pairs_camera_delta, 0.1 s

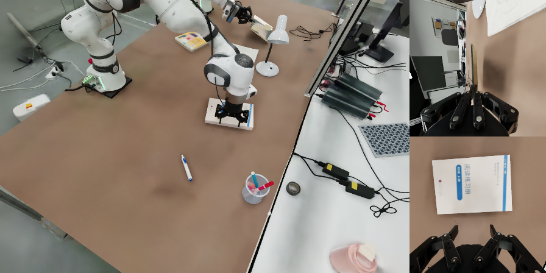R 117 -59 1047, -4 57 82, 98 18 -8, 84. L 337 -803 1558, 86 45 24, -44 43 79, 6. Camera 862, 6 -59 -80

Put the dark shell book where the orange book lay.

R: position x=-1 y=+9 z=+4 rotation rx=-1.4 ry=-2.1 rz=-0.8 grip=+1 | L: position x=+6 y=+29 z=+21 rotation rx=-0.9 ry=+0.4 rz=+0.8 grip=-4
